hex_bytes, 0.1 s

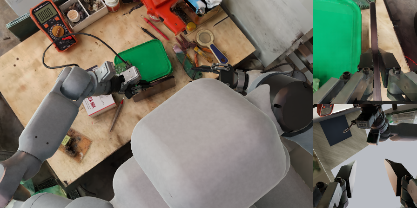R 111 1129 261, -99 -9 10, -8 -22 -97, 41. L -21 1289 262, 72 68 11, 37 -24 -90, 9. Camera 1368, 0 99 15, 100 0 0

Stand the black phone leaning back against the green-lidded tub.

80080080080080080095582980F7EC800800800FFF
